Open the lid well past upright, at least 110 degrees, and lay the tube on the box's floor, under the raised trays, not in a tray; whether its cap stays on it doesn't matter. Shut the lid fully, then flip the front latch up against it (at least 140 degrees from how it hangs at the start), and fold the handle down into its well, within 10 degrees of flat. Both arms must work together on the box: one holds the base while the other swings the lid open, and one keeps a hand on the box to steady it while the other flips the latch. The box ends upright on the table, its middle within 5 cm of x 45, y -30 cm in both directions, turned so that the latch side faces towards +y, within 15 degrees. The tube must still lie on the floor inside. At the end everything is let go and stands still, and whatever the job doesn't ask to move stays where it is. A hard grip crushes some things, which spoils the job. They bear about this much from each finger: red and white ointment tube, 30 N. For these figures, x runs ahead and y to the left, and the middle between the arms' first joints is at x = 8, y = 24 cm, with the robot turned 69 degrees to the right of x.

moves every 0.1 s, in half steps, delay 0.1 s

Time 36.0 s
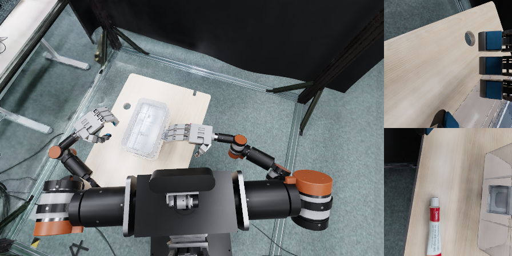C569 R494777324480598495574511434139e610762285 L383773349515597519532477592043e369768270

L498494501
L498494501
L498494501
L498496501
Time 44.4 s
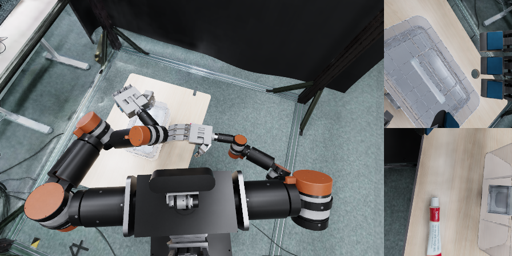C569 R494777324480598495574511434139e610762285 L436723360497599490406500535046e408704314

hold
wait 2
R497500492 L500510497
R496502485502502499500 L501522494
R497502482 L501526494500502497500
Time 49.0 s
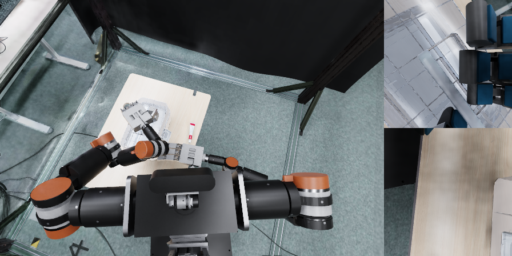C569 R482787300485599496571508430139e603768264 L436752356499599490407502538000e408736301

R496502501
R497504500
R497504500
hold
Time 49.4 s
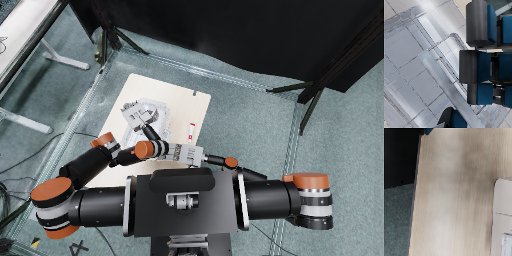C569 R482787300485599496571508430139e602768264 L436752356499599490407502538000e408736301

hold
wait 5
R497500500
R496500501
R496500501
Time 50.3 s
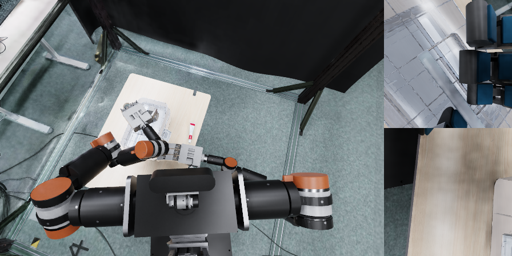C569 R481788300485599496571508430139e601768263 L436752356499599490407502538000e408736301

R496500501
R497500502
R497500502
R494498502
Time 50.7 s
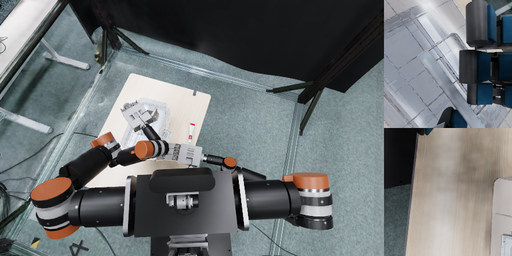C569 R480788300485599496571508430139e600768264 L436752356499599490407502538000e408736301

R496498501
R496500501
R496500501
R496500501
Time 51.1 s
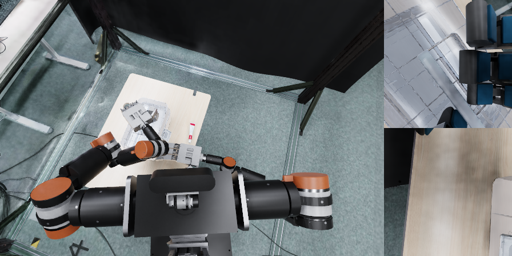C569 R480787300485599496571508430139e600768264 L436752356499599490407502538000e408736301

R496500501
R497500502
R495500504
R500500500
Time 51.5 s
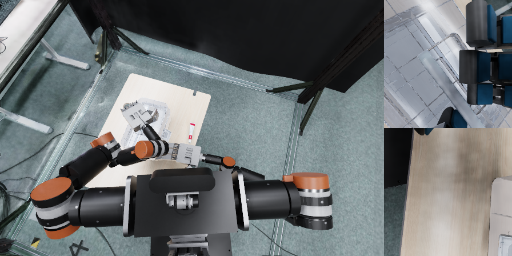C569 R479787301485599496571508430139e599768264 L436752356499599490407502538000e408736301

R500500500
hold
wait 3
R498500501 L491496502497500490500
R496500501 L485490504494500482500
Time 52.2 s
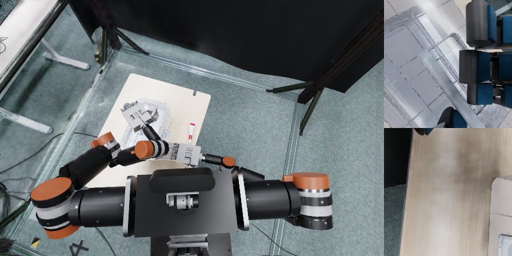C569 R479787301485599496571508430139e599768264 L436752356500599489408504538000e407737301

L480486507492500476500
L479486508493500470500
L476488508493498470500
R498500501 L476490508492498473500
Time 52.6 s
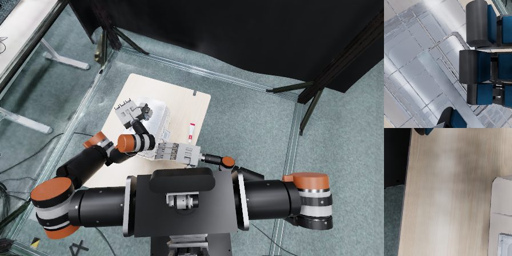C569 R478787301485599496571508430139e598768264 L432750357520597483411525537000e400736304

L484494505496500485500e431446552
R502492499 L479488508498500491500e440446540
R504484499 L483492508496500485500
R504484499 L482490509498500487500
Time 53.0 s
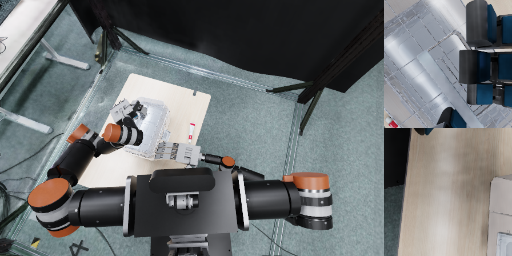C569 R478786301485599496570508429139e599768265 L429749358534592478415540536000e387727313

R504486499 L485492506498500487500
R501488502 L488492507498500491500
R498488501 L489494506499500496500
R497488500 L494496505499500496500
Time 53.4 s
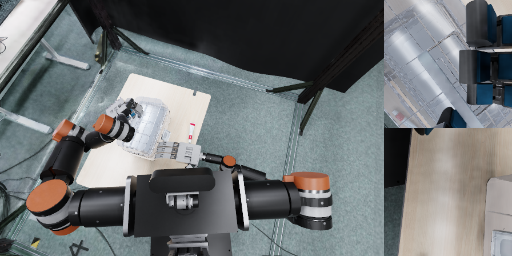C569 R479783301485599496570508429139e601767268 L426748359541588476419548534000e377720316

R498492501 L494496505499500496500
R498492501 L495498504501500494500
R498492501 L495496504
R498496501 L497496502499500498500
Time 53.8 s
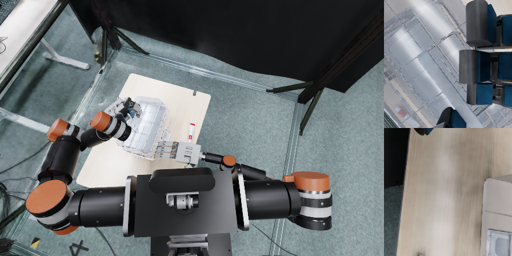C569 R478781301485599496570508429139e601767271 L425747359545586476421551534000e373717317

R496498501 L498498504
R494498502 L497500502500500497500
R494498502 L498500501
R496498501 L498498504500500497500
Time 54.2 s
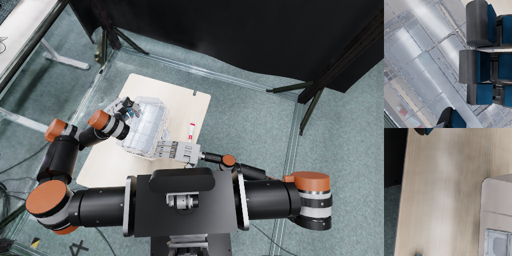C569 R478780301485599496570508429139e600767272 L424747359546585475421552533000e371716317

R496498501 L498498504
R496500501 L497498502
R496500501 L498498501500502497500
R494498502 L500498503
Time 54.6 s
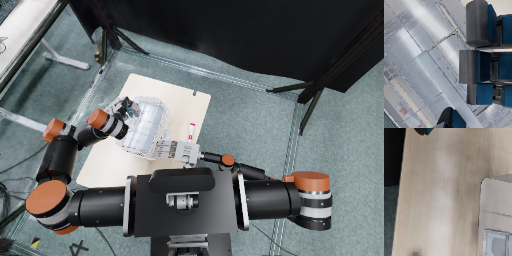C569 R477780301485599496571508430139e600766272 L424747359548584475422554533000e370716317

R496498501 L498498504
R497502500
R496504501 L500498503
R496502501e499498508 L498498501500500497500
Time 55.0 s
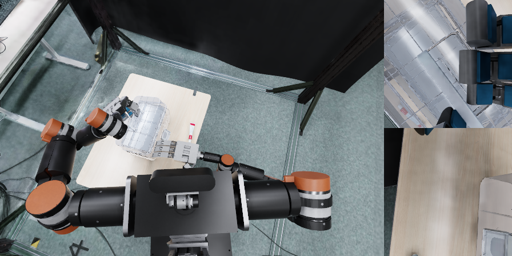C569 R476780302485599496571508430139e599766272 L423746360548584475423554533000e369715317

R496502501e500498510
R496502498 L497500502
R497502500 L498500501499500498500
hold
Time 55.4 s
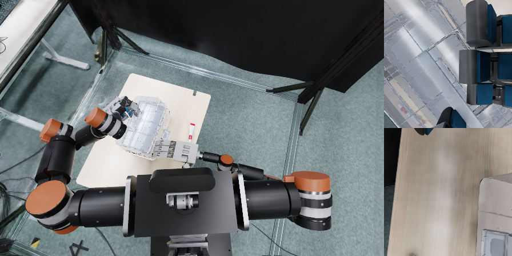C569 R475781302485599496570508429139e599766273 L423746360549584475423555533000e368715317

Le491488502
Le493490500
hold
hold
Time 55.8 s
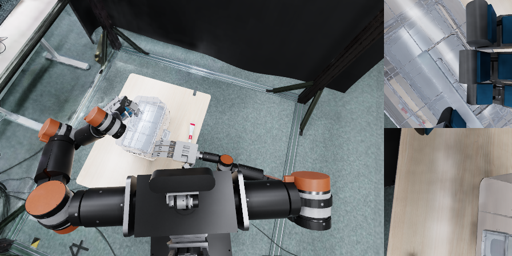C569 R475781302485599496571508430139e598766273 L423746360549583474423555533000e367714317

hold
hold
hold
hold
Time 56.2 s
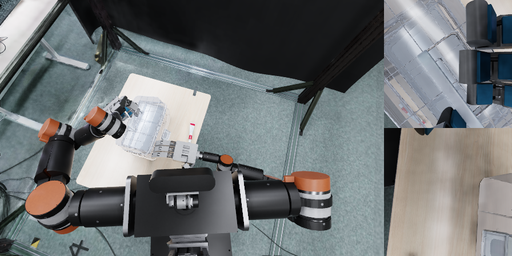C569 R475781302485599496571508430139e598766273 L423746360549583474424555533000e367714317

hold
R500502500
R500502500
R499504498
R499504498
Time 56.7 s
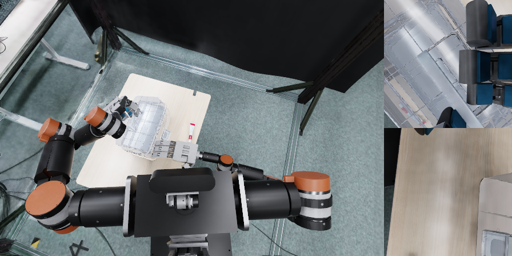C569 R475781302485599496571508430139e598766272 L423746360549583474424555533000e367713317

R500504500
R500506500
R500500500
R500500500
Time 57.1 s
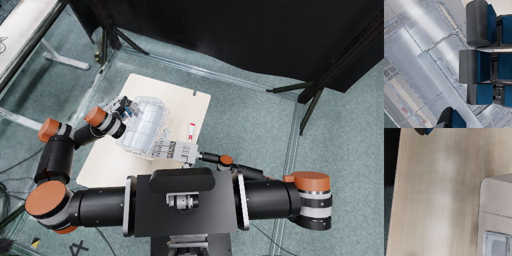C569 R475781302485599496571508430141e598766271 L423746360549583474424555533000e367713317

hold
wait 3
R504504499 L498498501500502497500
R508508497 L496498501499502496500
R508508497 L487498502496500491500
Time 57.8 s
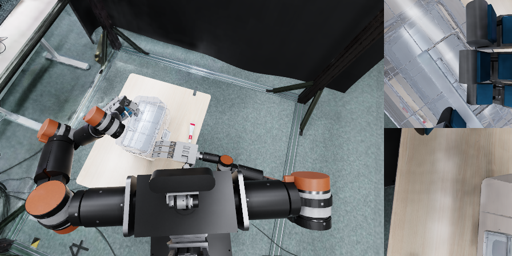C569 R475782301485599496571508430142e598766271 L423746360550583474425556534000e365713317

R509508498 L482494506495500484500
R507506500 L476492508496500481500
L472494509496500481500
L476496508495500486500
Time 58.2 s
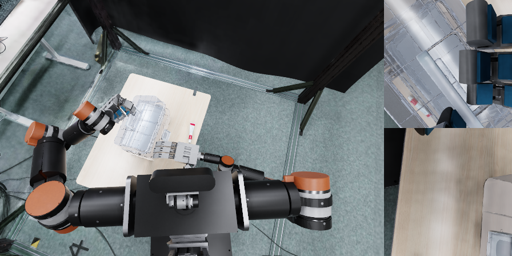C569 R477783301485599496571508430142e599767270 L419745361560574471432567531000e355711314

L478496507494500485500
L476496508494500479500
L473498508496500481500
L473500508496500481500
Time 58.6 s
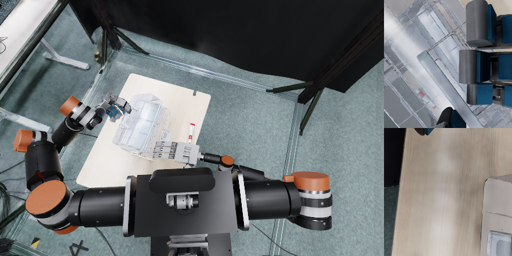C569 R477783301485599496571508430142e599767270 L414744363569564467442576528000e345712310

L472502509494500479500
L472502509493498480500
L473502508493498480500
L473504508494500479500
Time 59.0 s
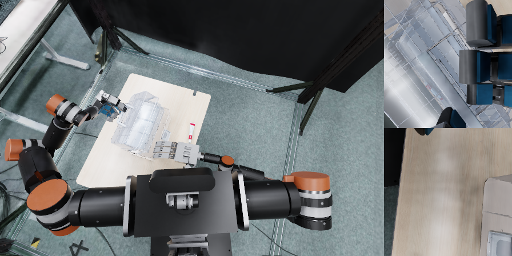C569 R477783301485599496571508430142e599767270 L409745364578551464455586524000e336715303

L470506507494500479500
L481504504495500486500
L481504504496498488500e475492476
L476506508496500481500e467492470
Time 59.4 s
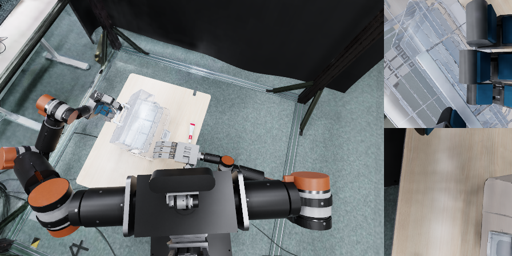C569 R477783301485599496571508430142e599767270 L404746366584539463467592520000e330717297

L472508509494500482500
L481506504496498488500
L482506503497500490500
L478510507496500485500
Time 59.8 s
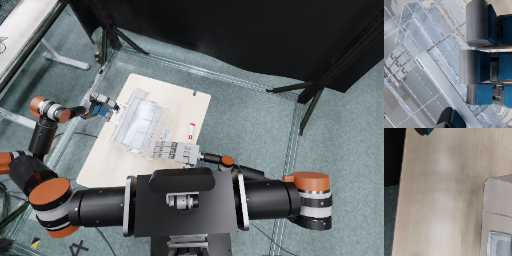C569 R477783301485599496571508430142e599767270 L400747367588527461478596517000e325717292

L476512508496498485500
L481508504497500490500
L482508503498500491500
L479512506497500490500
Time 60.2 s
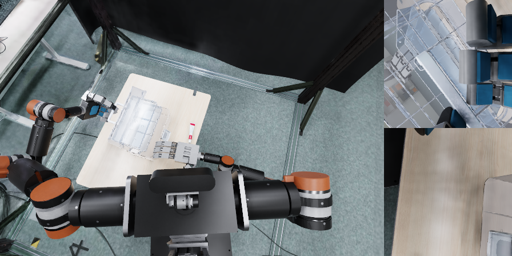C569 R477783301485599496571508430142e599767270 L396750369590518461487598514000e323719288

L478514507496500488500
L484510505497498492500
L484512505498500494500
L482514506498500491500
